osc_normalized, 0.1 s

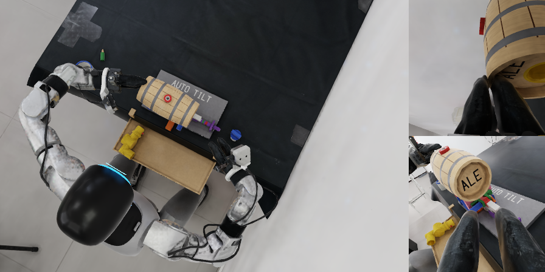R 276 -120 156, 45 86 -23, 78 -51 -36, 17. L 315 139 192, 44 -90 -1, -2 1 -100, 6. Camera 101 -177 1220, 16 9 -98, 49 -87 0

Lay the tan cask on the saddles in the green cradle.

[0.000, 0.000, 0.000, 0.000, 0.000, 0.000, 0.55, 0.008, 0.001, -0.009, -0.003, 0.002, 0.007, 1.00]
